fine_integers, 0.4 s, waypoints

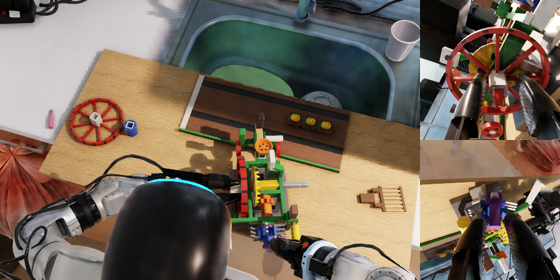R 130 -131 119, 38 50 -78, -18 87 46, 21. L 226 -40 89, 19 -98 -1, -40 -7 -91, 32. Camera -90 -50 860, 47 8 -88, 16 -99 0
13042,-13146,11910,-1019,26172,7061,2057,22570,-4013,8850,6434,-20224,20974,3173

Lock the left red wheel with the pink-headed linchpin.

14722,-17887,14443,-857,23967,7374,1990,24089,1400,10174,9813,-18841,21897,3238
